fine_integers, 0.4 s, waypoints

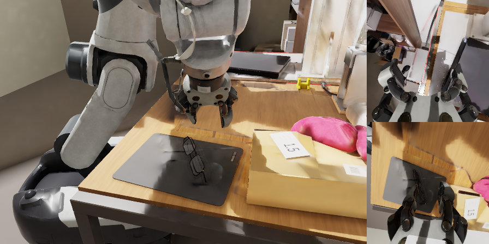R 166 -554 86, 9 47 -88, 99 -9 6, 51. L 451 261 190, 79 -8 -61, -12 -99 -3, 121. Camera 96 -1024 325, 4 89 -46, 100 -6 -4
16609,-55390,8575,-20398,-18996,-5814,5059,45100,26058,18987,27859,-1964,13810,12060

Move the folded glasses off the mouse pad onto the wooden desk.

13185,-59393,6856,-18432,-20880,-4089,5036,45100,26058,18987,27859,-1964,13810,12060
